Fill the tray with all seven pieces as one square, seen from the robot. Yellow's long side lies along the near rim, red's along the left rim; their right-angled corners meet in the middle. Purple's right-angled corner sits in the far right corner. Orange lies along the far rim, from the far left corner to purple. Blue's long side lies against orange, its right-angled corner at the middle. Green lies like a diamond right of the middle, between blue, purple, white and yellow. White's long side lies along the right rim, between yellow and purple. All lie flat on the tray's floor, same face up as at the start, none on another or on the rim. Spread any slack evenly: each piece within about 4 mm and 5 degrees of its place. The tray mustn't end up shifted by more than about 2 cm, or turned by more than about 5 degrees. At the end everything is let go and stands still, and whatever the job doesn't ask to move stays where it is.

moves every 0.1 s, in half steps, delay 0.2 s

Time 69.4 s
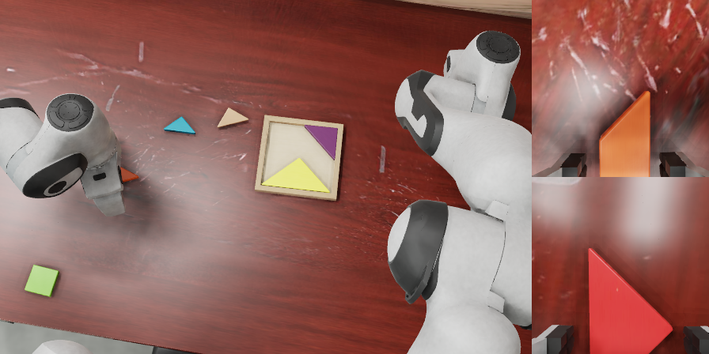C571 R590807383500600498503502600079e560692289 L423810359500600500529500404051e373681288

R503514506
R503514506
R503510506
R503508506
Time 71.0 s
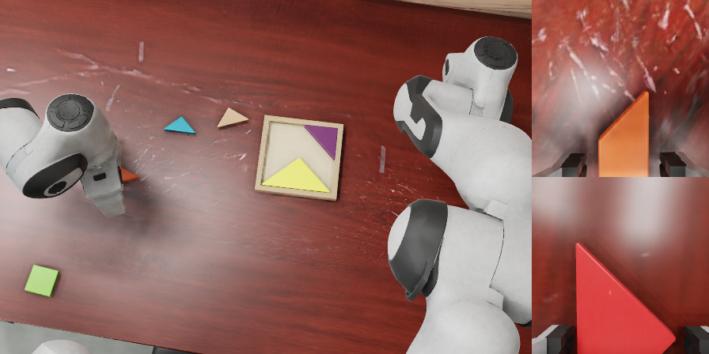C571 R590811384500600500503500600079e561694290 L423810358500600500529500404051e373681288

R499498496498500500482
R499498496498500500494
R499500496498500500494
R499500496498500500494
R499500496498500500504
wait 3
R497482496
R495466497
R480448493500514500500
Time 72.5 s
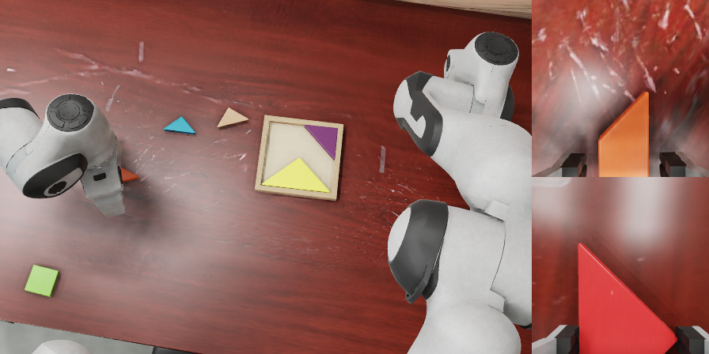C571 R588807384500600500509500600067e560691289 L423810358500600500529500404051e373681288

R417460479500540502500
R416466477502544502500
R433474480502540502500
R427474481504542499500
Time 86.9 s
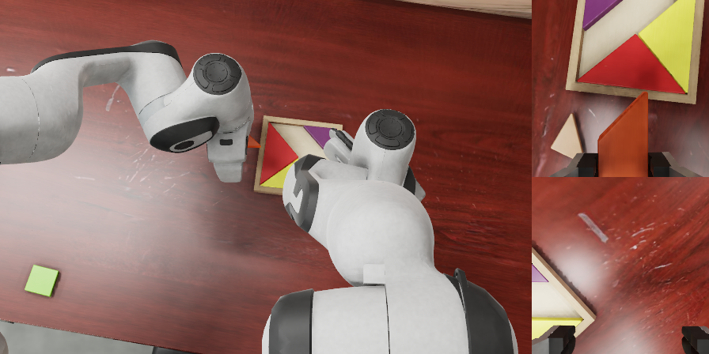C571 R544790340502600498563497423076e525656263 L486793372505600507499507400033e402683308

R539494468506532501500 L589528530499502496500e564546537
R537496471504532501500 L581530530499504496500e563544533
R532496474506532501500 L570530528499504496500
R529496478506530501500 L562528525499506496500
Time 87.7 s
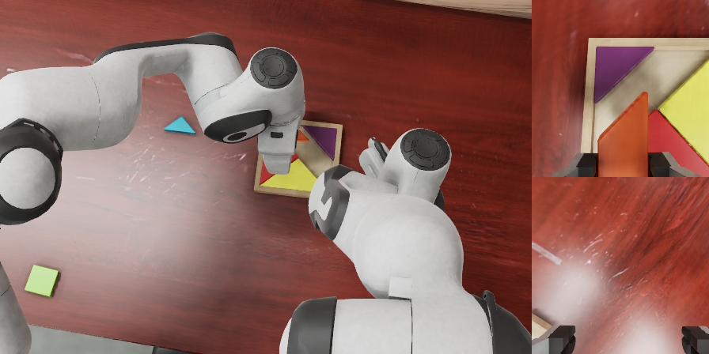C571 R554789332501600498542497409076e528654259 L508797377508599508492508401033e416692316

R516498489506522501500 L525528514
R515496491506518501500 L525526514500504498500
R515496491506518501500 L519526513500504498500
R517496491506520501500 L516528511
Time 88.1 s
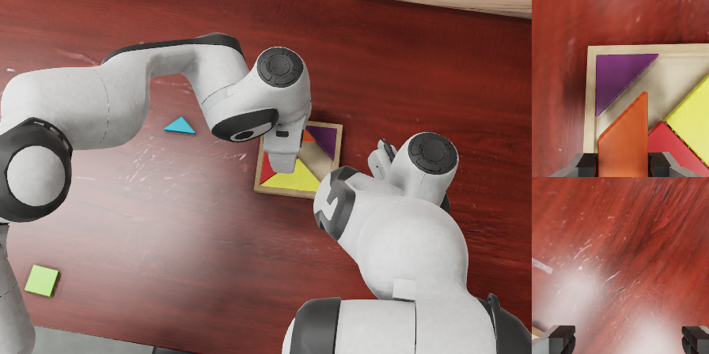C571 R556790331500600497535497406076e529653259 L511799378509599507490508401033e418695317

R516498489506520499500 L512530512502506498500
R515498491506516499500 L510526510
R509498494506512499500 L510522512
R506498497506508499500 L510516512
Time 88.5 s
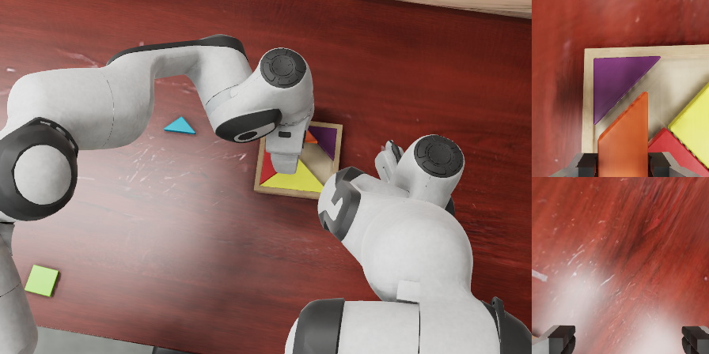C571 R557789330500600497529497404076e529653258 L512801378509599506488507401033e419696318

R504498499506508499500 L510514512
R504498499506506499500 L510514512
R504498499506506499500 L510514510
R504498497506506501500 L510512510
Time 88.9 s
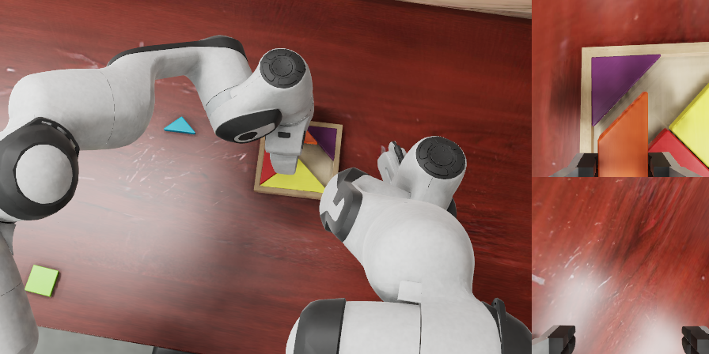C571 R558789329500600497527498404076e530653258 L512802378510599506487507401033e419697318

L507510507
L503506506
hold
hold
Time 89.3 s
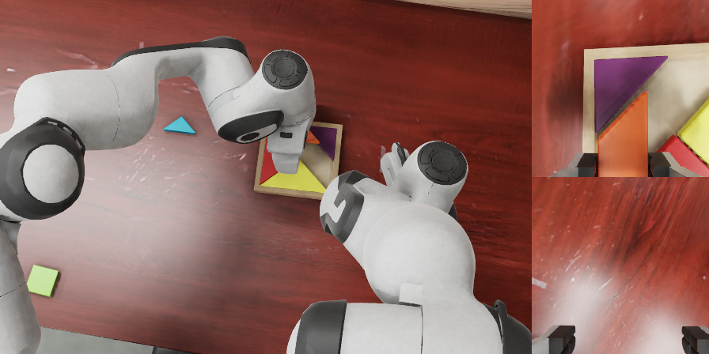C571 R558789329500600500524500403076e530653258 L513804379510599507486508401033e420699318

L498496500
L498496498
L498496498
L497496496
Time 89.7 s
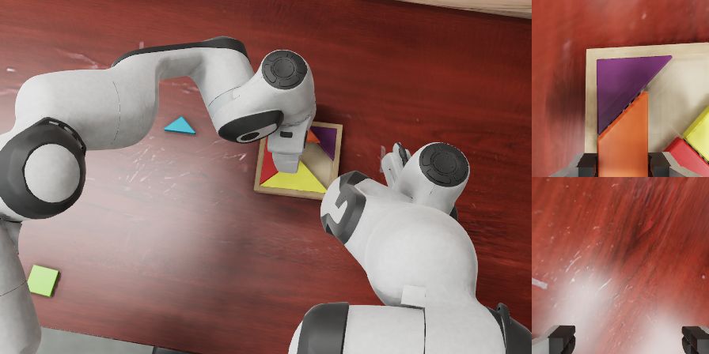C571 R559789329500600500523501403076e530653257 L513804380511599507487509401033e420699319

L497496496
L497496496
L497496496
L497496496
L497496496
L497496496
L497496496
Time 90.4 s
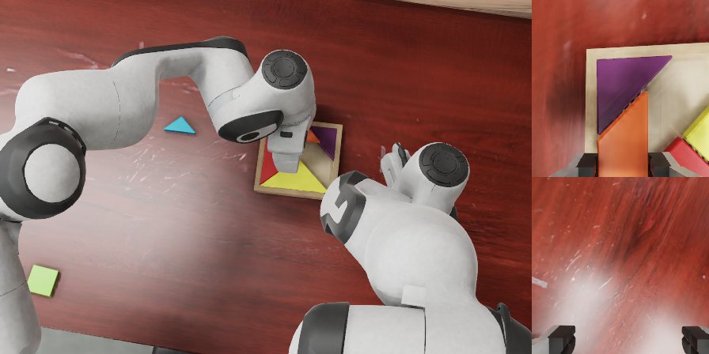C571 R558789329500600500524501403076e530653257 L513804380511599507487509401033e420699319

L497496496
L497496496
L497496496
L497498496
L497498496
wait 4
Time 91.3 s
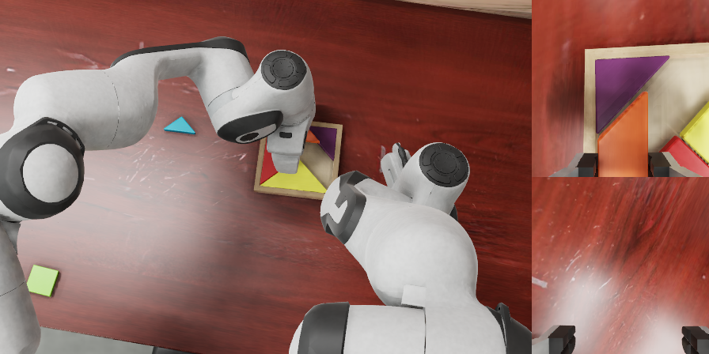C571 R558789329500600500524501403076e530653257 L513804379511599507486509401033e420699319

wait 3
L500502502
L501504504500498500500
L501504504
L499506506500496500500
L501508506
L501512508
L501514508
L503516507
L503516507
L505518507
L505518507
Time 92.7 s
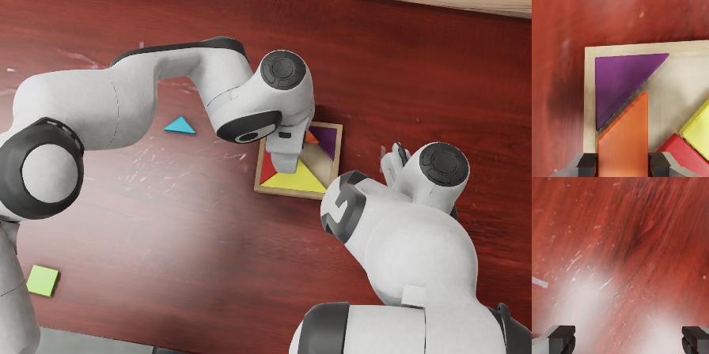C571 R558789329500600501524501403076e530653257 L512804379510599507486509401033e420699318

L507518507
L507518507
L509518506
L509518506
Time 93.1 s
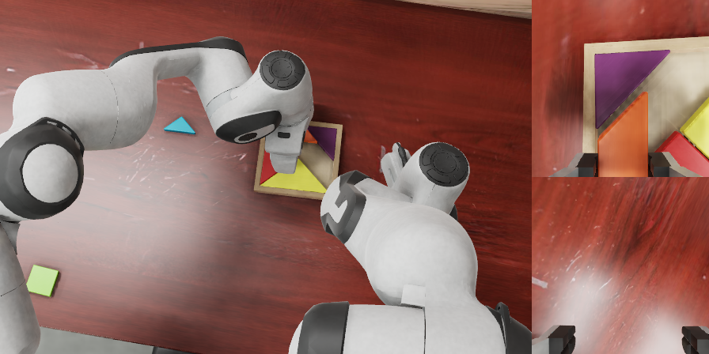C571 R559789329500600500524500403076e530653257 L512804379510599507487509401033e420699319

L511516506
L511516506
L512512508
L510508508
L505506507
L501506504
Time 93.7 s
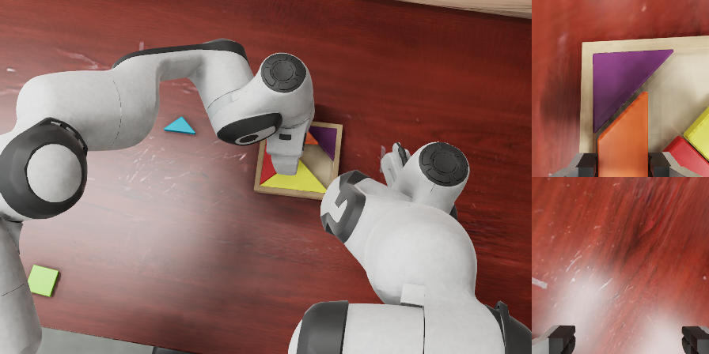C571 R559789329500600500524500403076e530653258 L513806379510599508487509401033e421700319

hold
hold
L498494500
L498494500
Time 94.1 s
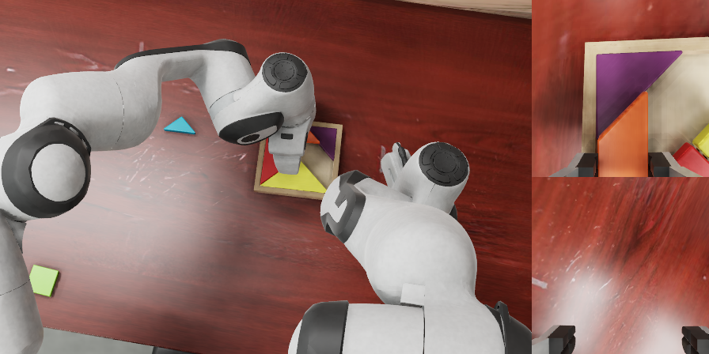C571 R559789329500600500524500403076e530653258 L513807380511599507488509401033e421701319

L498494498
L498494498
L498494498
L498494498
L498494498
L498494498
L498494498
L498494498
L498496498
L496496499
L496498499
L495500497
L495500497
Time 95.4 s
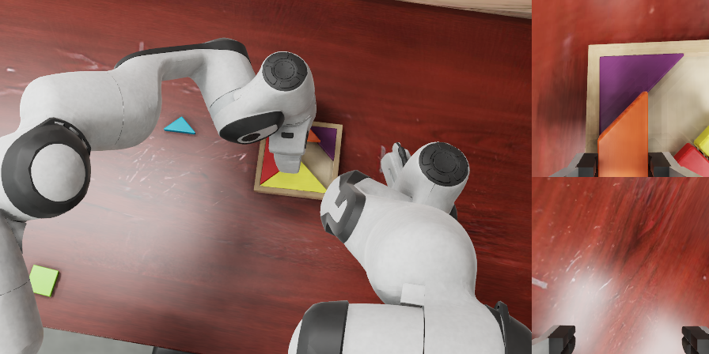C571 R559789329500600500524500403076e530653258 L514806381511599508488509401033e421701319

L497500496
L497500496
L497500496
L499500496
L497500496
L496500499
L494500501
L493500503
L493500505
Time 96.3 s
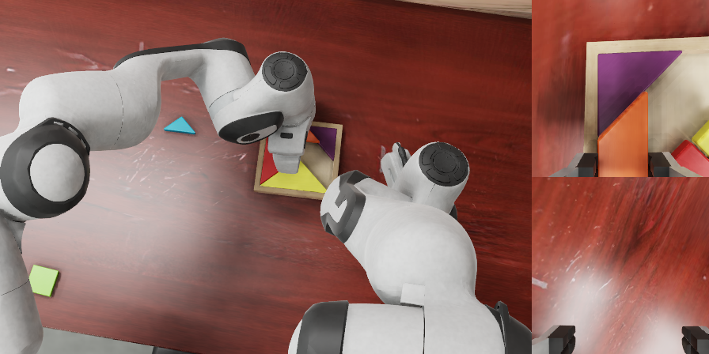C571 R559789329500600500524500403076e530653258 L513806380510599508488509401033e421701319

L493500505
L496500503
L496502503
hold
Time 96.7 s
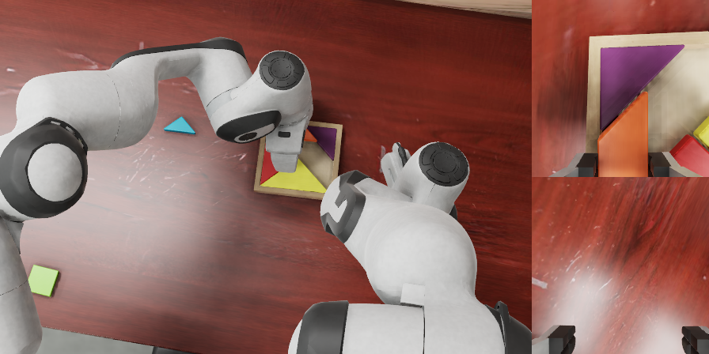C571 R559789329500600500524500403076e530653258 L512806381510599508489509401033e420701319

hold
hold
hold
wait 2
R500500500498500500474 L500500500498500500514
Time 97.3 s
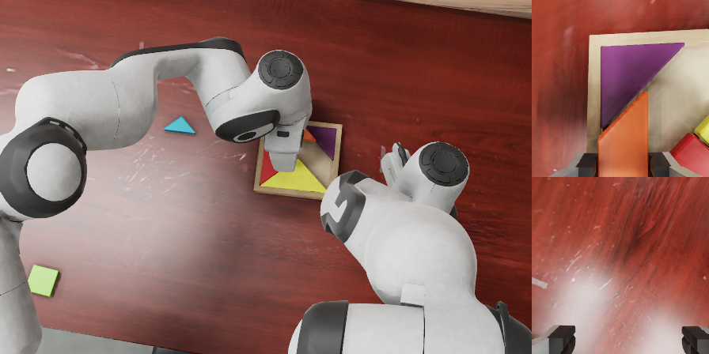C571 R559789329500600500524500403076e530653258 L511806381510599508488509401033e420701319

R500500500498500500474 L500500500498500500510
R500498500500500500488 L502500500498500500507
R500498502500500498510
hold
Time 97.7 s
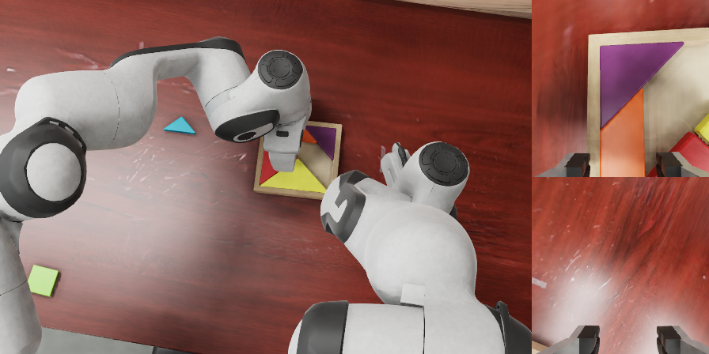C571 R558789329499600500524500403045e530653258 L511806381510599508488509401042e420701319

hold
hold
hold
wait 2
L493488497500494500500
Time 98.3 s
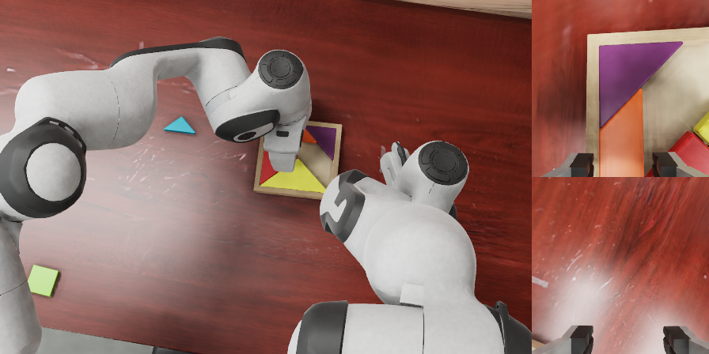C571 R558789329500600500524500403050e530653258 L511806381510599507488508401041e420701319

L487476494500490500500
L461468479500478502500
L436462463498468502500
L438468461501470504500
